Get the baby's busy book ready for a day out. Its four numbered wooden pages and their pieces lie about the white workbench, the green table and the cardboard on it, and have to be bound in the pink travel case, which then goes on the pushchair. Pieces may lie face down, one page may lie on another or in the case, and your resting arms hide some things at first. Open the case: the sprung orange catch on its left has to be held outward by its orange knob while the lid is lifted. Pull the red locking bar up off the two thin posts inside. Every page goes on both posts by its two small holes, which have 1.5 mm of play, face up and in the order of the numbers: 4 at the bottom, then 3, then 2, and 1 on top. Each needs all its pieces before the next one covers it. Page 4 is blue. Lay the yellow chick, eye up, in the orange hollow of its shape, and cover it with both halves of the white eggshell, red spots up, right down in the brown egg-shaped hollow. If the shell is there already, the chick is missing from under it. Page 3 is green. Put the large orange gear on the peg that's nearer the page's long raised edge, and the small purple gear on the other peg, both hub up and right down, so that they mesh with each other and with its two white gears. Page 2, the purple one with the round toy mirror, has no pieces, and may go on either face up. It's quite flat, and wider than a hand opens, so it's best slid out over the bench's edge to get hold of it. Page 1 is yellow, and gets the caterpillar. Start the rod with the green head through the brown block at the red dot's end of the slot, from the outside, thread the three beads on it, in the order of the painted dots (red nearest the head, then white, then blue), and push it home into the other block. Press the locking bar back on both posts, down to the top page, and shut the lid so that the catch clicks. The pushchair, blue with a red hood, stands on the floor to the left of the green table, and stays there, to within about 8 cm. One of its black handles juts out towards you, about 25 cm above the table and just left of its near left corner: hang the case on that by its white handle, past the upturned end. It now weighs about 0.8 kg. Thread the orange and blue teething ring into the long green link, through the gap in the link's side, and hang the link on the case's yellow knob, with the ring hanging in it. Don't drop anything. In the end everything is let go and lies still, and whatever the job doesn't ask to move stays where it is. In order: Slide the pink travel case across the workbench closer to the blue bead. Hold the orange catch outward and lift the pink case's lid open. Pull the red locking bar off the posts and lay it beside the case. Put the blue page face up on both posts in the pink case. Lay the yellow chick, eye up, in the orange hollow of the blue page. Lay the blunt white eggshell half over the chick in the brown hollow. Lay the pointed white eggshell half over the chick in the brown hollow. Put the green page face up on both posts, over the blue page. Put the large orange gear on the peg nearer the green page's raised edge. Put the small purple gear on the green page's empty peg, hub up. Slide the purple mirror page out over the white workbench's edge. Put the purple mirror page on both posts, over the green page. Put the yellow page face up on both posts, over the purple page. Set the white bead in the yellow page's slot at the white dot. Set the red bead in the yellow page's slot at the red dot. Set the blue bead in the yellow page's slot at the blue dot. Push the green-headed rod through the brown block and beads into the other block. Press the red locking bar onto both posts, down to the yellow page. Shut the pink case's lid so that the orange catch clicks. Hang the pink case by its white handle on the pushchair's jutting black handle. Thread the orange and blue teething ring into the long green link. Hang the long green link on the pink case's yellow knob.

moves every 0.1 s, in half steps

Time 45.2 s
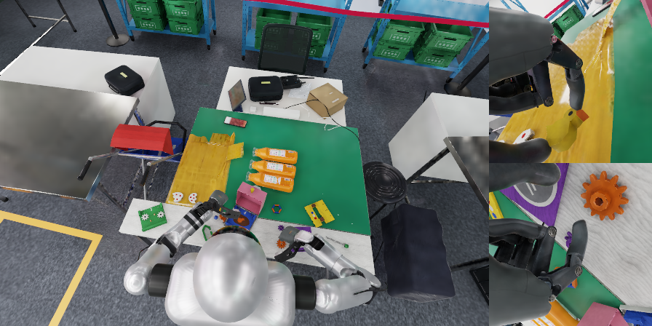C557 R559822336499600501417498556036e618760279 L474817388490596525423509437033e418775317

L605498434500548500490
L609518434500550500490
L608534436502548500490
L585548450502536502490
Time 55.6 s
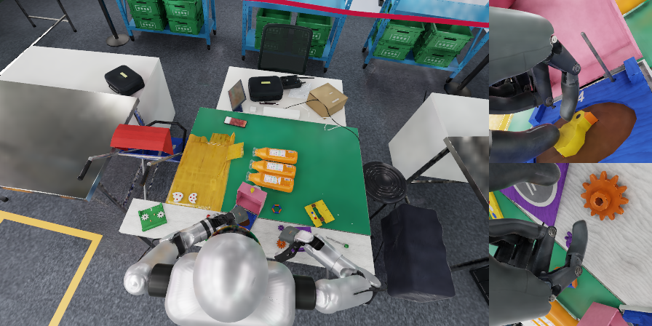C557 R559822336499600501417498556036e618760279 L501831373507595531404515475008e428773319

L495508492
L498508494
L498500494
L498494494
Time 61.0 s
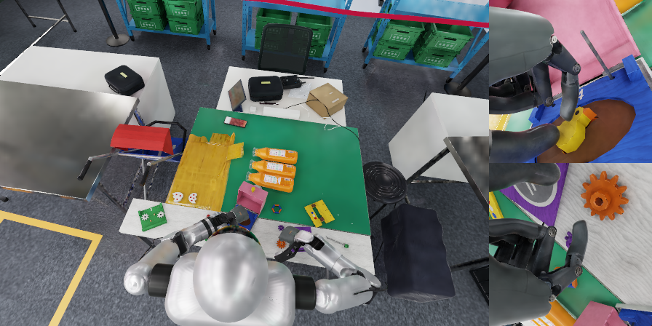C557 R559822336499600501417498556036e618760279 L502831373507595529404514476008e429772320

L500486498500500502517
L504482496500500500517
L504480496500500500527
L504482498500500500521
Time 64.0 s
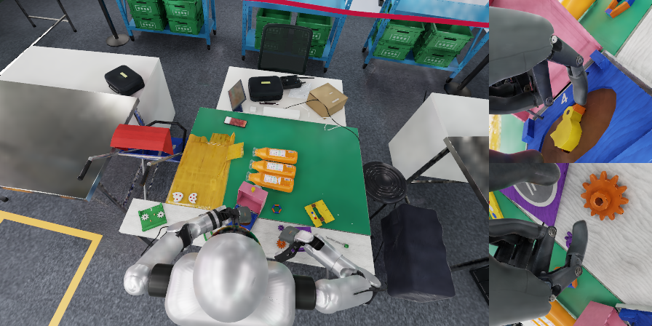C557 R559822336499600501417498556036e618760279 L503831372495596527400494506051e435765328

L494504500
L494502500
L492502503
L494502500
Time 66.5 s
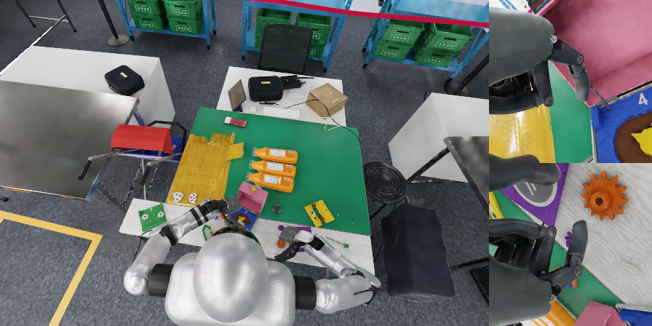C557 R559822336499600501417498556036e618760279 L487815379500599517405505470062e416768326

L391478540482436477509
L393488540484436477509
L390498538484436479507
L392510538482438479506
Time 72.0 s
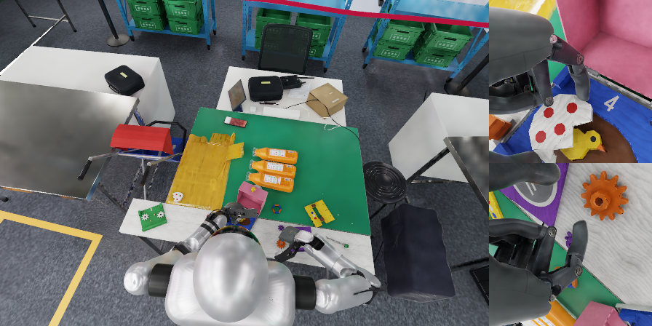C557 R559822336499600501417498556037e618760279 L499828375529595492453507412056e438776309

hold
L500504500
L502508500
L502510498
L502504498
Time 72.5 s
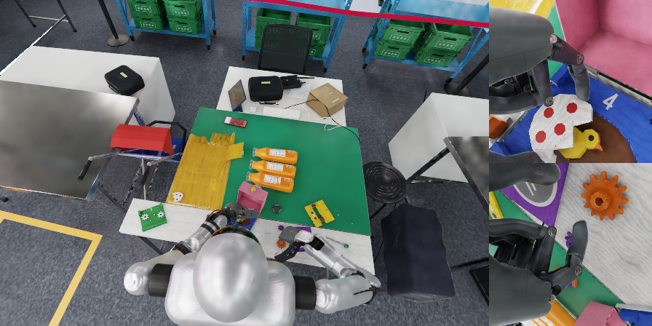C557 R559822336499600501417498556037e618760279 L500829375529595492453507412056e438776309

L502504500
L502508500e491498511
L500506500e491498511
L492504503
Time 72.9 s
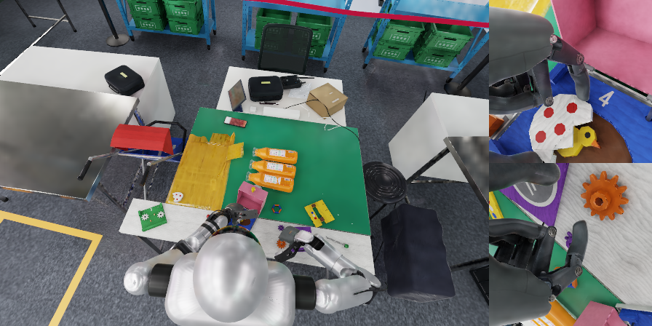C557 R559822336499600501417498556037e618760279 L500830374530595492453507412056e437776310

L496502502
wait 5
L496498500
L494498500
L496500498
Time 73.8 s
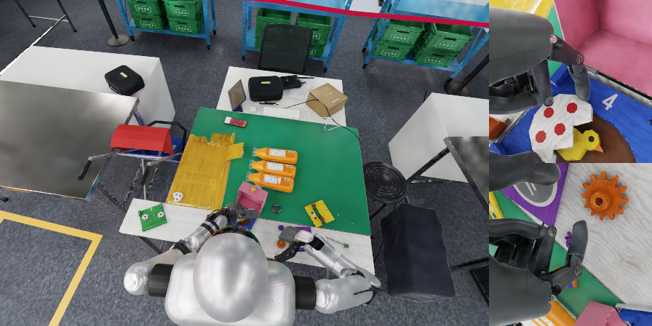C557 R559822336499600501417498556037e618760279 L500830375529595492453507412056e437776310

L498504496
L500504498
hold
hold
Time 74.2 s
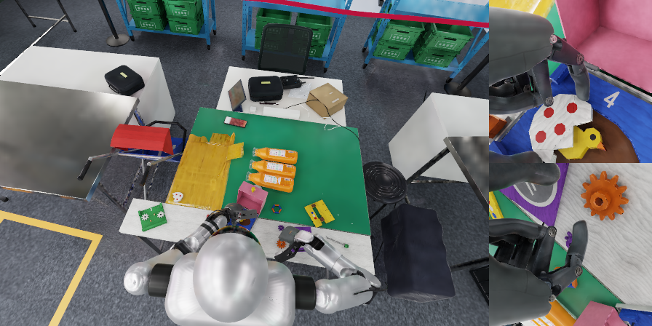C557 R559822336499600501417498556037e618760279 L499830375529595492453507412056e437776310

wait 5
L502498498
L504496498
L504498498
L502502498500500498490
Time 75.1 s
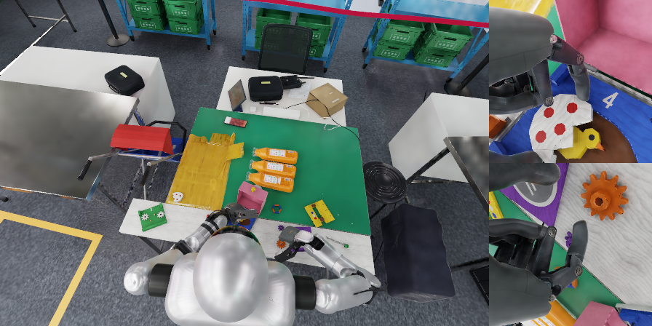C557 R559822336499600501417498556037e618760279 L500830375529595492453507412056e437776310

hold
hold
hold
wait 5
L500500500500500500514
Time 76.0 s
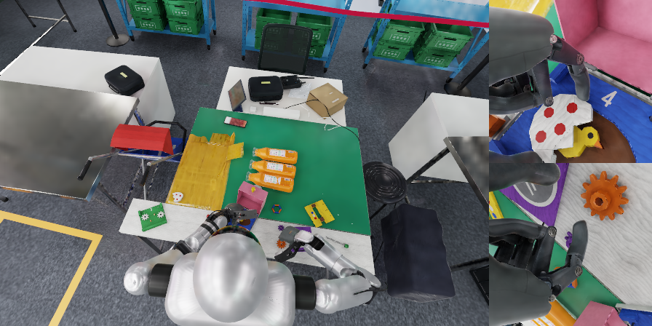C557 R559822336499600501417498556037e618760279 L500830374530595492453507412056e437776310

L500498500500500500511
L500498500500500500509
hold
L500476500
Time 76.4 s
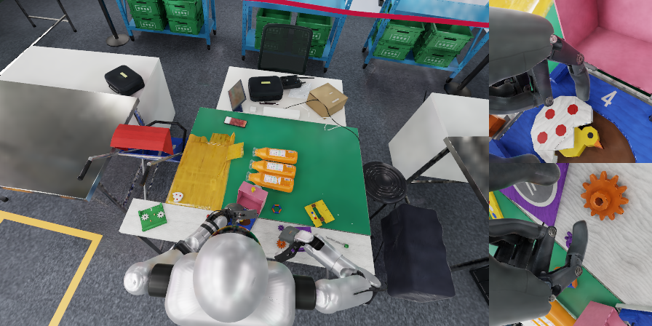C557 R559822336499600501417498556037e618760279 L500829374530595492453507412060e436776310

L500452500
L500466502e484502503
L498490502e488500507
L496500502
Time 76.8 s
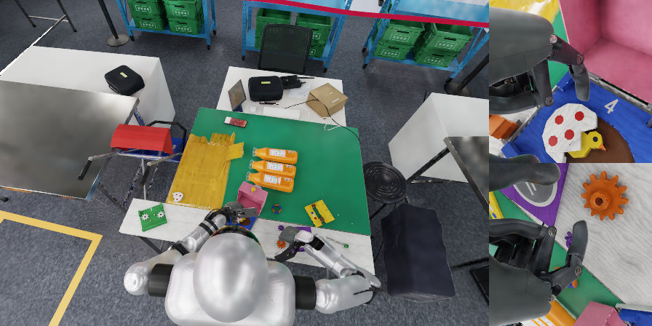C557 R559822336499600501417498556037e618760279 L500824374530595492454507412060e434777310

hold
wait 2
L482476507502496500500
L463454513502490500500
L422466524500480500507
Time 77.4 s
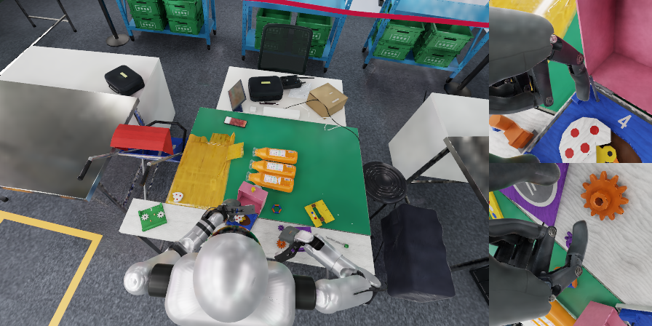C557 R559822336499600501417498556037e618760279 L496819376530595494456508410060e432778309

L390484530498472500507
L372494535498466500508
L374492535500468500506
L376496533500468500506e478510474
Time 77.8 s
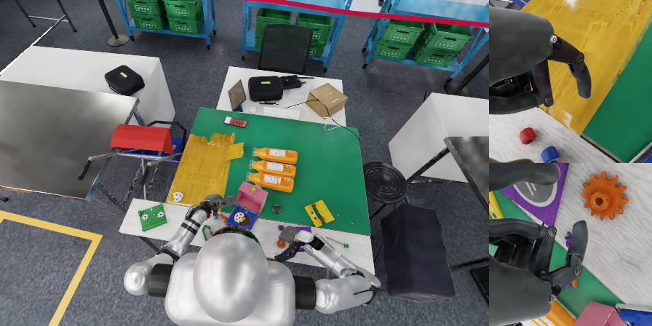C557 R559822336499600501417498556037e618760279 L469815384531595501479508402068e421780305

L376498535500468500505e490508477
L382502531498466496505
L380504533498468498500
L374510535498468500500
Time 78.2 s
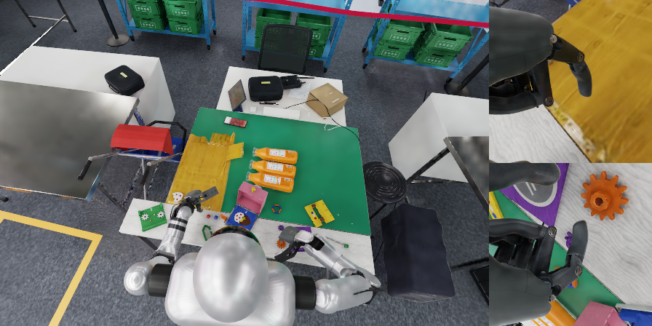C557 R559822336499600501417498556037e618760279 L444816391531595508503507400071e417781303

L374516537500466500500e493496509
L376516537500466500500e499494514
L386520532498468498500
L382518537500468500500
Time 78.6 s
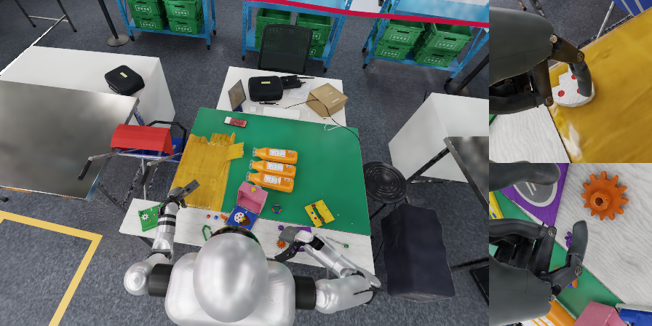C557 R559822336499600501417498556037e618760279 L419819399528595515526507404071e414780306

L376518537500468500500
L428510523500482498500
L478500508e505496510
Le512500501
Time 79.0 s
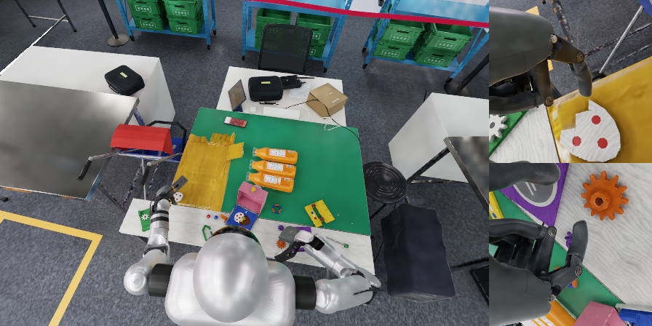C557 R559822336499600501417498556037e618760279 L406821402526595517537507407071e411778310

L506500500
hold
hold
hold
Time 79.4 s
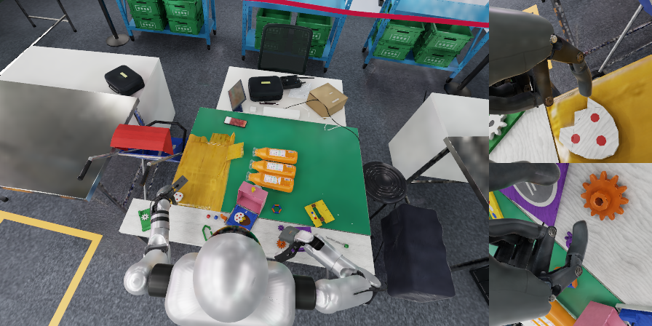C557 R559822336499600501417498556037e618760279 L406821402526595517537507407071e411777311

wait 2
L497518510
L491534521
L489538519498500502496
L489534517
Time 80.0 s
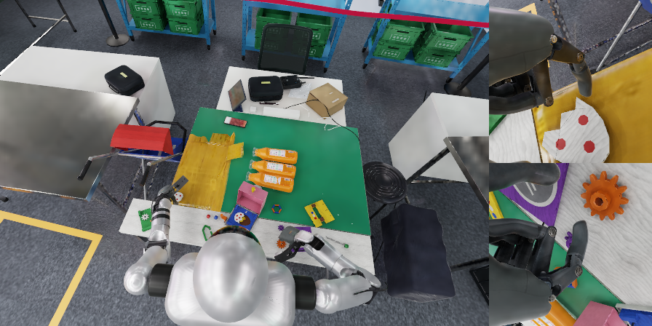C557 R559822336499600501417498556037e618760279 L406827405527595518537507407071e411775315

L495528508
L496522502
L496514500500500502494
L496508500500500502494
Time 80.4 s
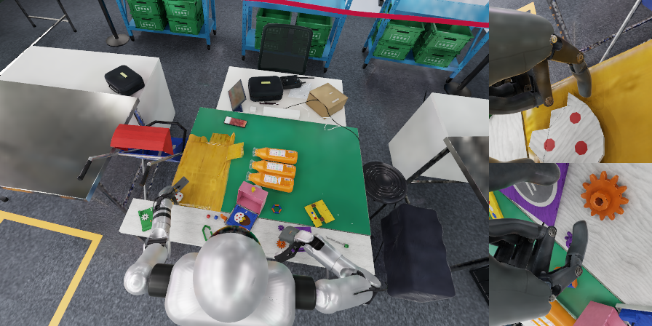C557 R559822336499600501417498556037e618760279 L405831407526595518537507407066e411774318

L496504500500500500491
L496502498500500500493
L496500498
L496500498
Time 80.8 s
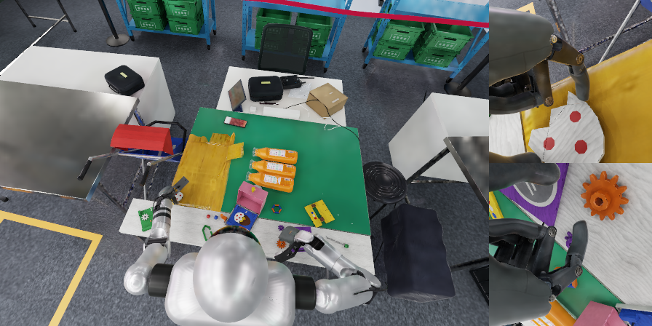C557 R559822336499600501417498556037e618760279 L405831407527595518537508407057e411774318

L496502498
L496502498
L498502498498500500460
L500502500500500500460
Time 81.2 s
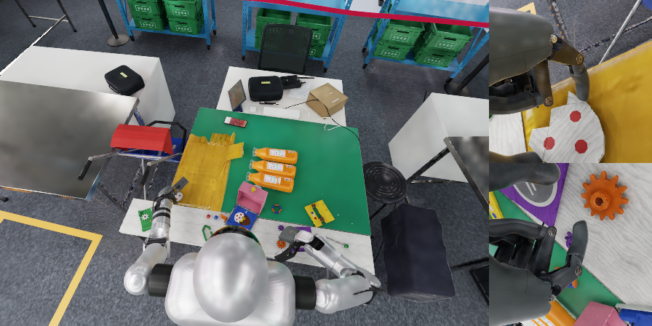C557 R559822336499600501417498556037e618760279 L405832406526595518537507407056e411774318

L500502500500500500460
L500502500500500500460
L500502500500500500460
hold
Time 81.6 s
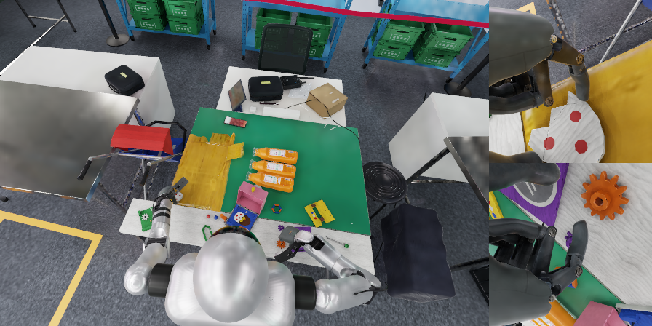C557 R559822336499600501417498556037e618760279 L405832407526595518537507407056e410773318

hold
hold
L494472502500512498490
L488444505500522496490
L473446510504530494490
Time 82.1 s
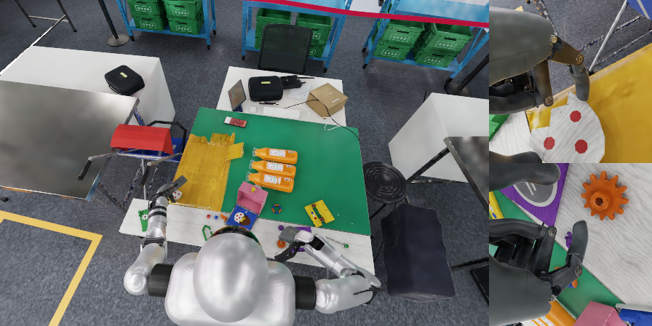C557 R559822336499600501417498556037e618760279 L404826407530594515529506404056e408773317

L471464510505540490490
L465468511503542490490
L465466513503540490490
L477466510503540490490
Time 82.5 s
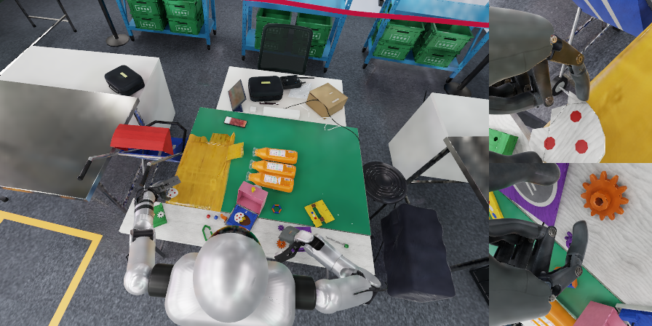C557 R559822336499600501417498556037e618760279 L399820408543590504495507400056e396764325

L490464507503540490490
L528464494505534488490
L557462484507526485490
L576476470507522485490
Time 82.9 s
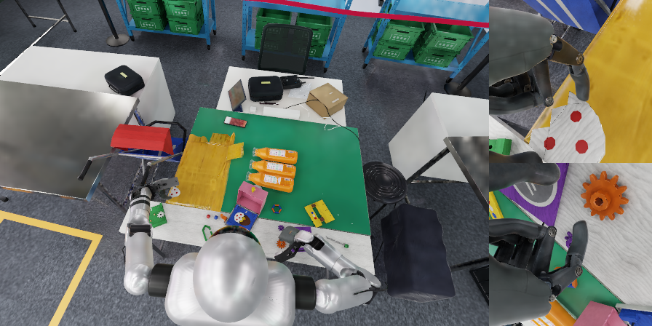C557 R559822336499600501417498556037e618760279 L406813406551586496473512405056e394760328

L580478468505520486490
L586484464503520486490
L584482466505518486490
L584482466505518484490e504522474
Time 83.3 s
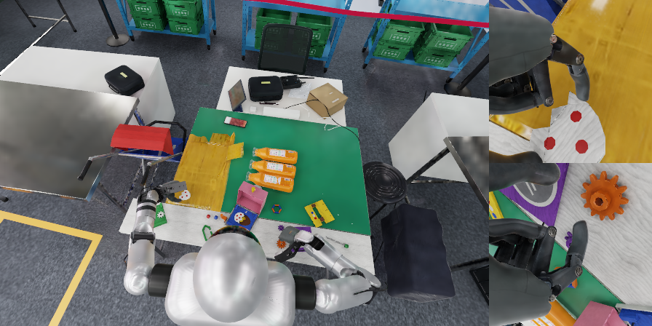C557 R559822336499600501417498556037e618760279 L424808399559580491461519410056e396767320

L584482466505520484490e504518478
L580488464503520492490
L586486466503516490490
L590498467502510496490
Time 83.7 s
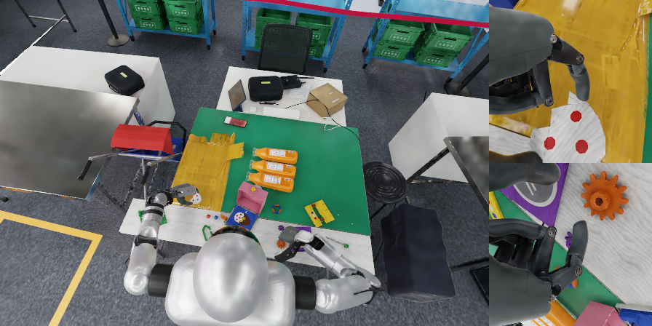C557 R559822336499600501417498556037e618760279 L438806393563576486453524415056e398771317

L590510467502504504490
L592518467501500508490
L590520469501498510490
L592520471501498512490e546520477
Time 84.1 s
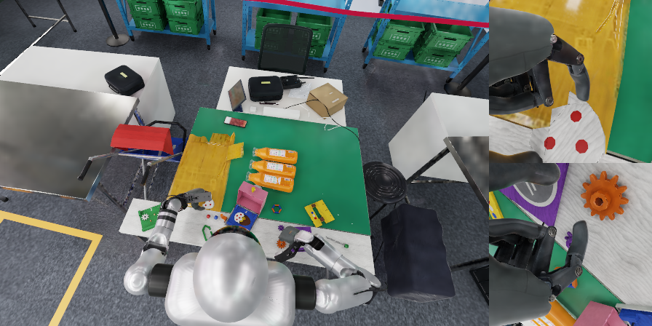C557 R559822336499600501417498556037e618760279 L455809387558581487452521415056e408777311

L592520471501498512490
L590520469501498512490
L590520469501498512490
L592518469501498512490
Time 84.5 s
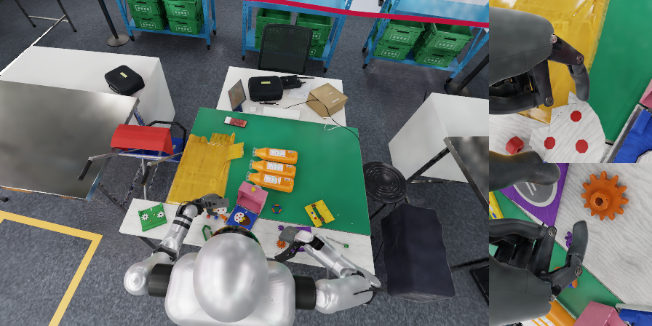C557 R559822336499600501417498556037e618760279 L472814382549587489452516414056e418779308

L592518471501496512490
L592518471501496510490
L592520469499498510490
L592518469499498512490
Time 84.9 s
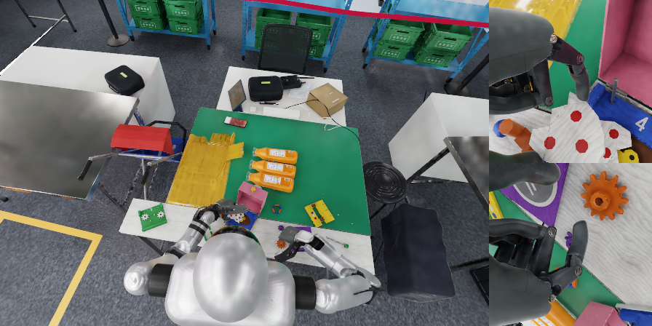C557 R559822336499600501417498556037e618760279 L489819376540591491453512412056e431780305

L592516471499496512490e553486506
L578528476501498510490e543484513
L561542484501500510490
L535526489
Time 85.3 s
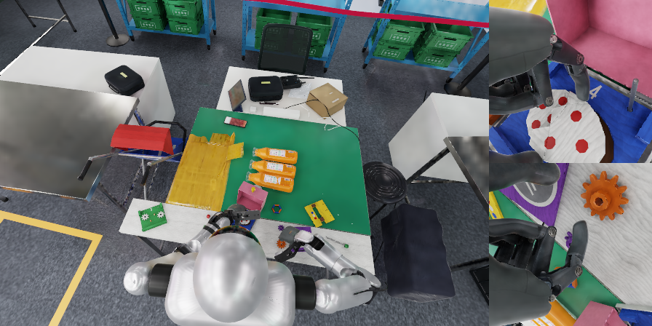C557 R559822336499600501417498556037e618760279 L505827371531595491454507411055e441776307

L518500497
L504496502
L504496502
L504496502
hold
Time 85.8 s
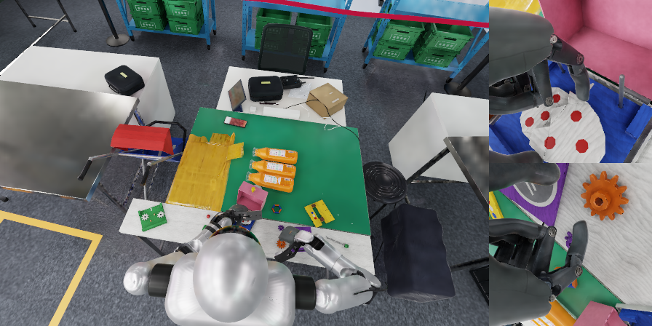C557 R559822336499600501417498556037e618760279 L506827371531595491454507411055e442776307

hold
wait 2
L500504500502500498490
L500510498
L498514496500500498490
